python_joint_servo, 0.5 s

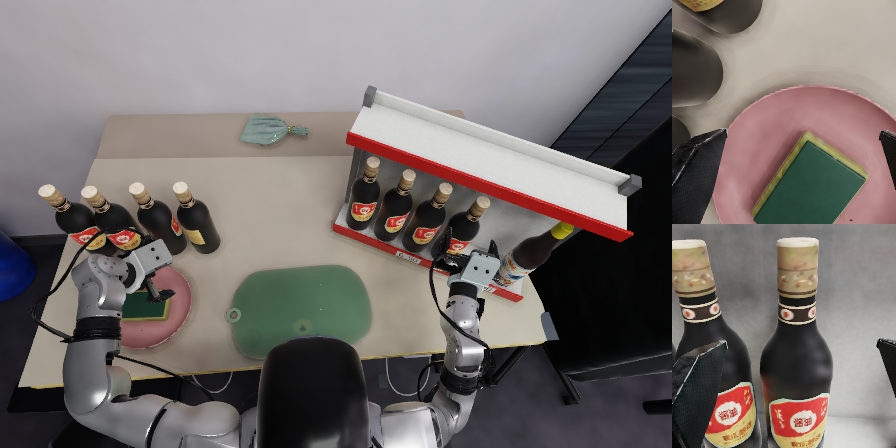R joints -18 -35 -35 -35 47 51 -22, 330 -322 229, 94 -33 5, -33 -94 0, 81. L joints -50 80 -29 24 -15 23 -77, 310 305 100, 32 -30 -90, -83 -54 -12, 81. Camera 12 15 855, 49 -10 -87, -5 -100 8
right.servo_j([-0.309, -0.610, -0.606, -0.610, 0.821, 0.891, -0.380])
right.gripper.move(0.081)
left.servo_j([-0.877, 1.392, -0.509, 0.416, -0.263, 0.409, -1.345])
left.gripper.move(0.081)

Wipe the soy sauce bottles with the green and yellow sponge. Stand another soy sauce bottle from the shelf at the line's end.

right.gripper.move(0.082)
left.servo_j([-1.012, 1.378, -0.755, 0.362, 0.096, 0.216, -1.488])
left.gripper.move(0.082)
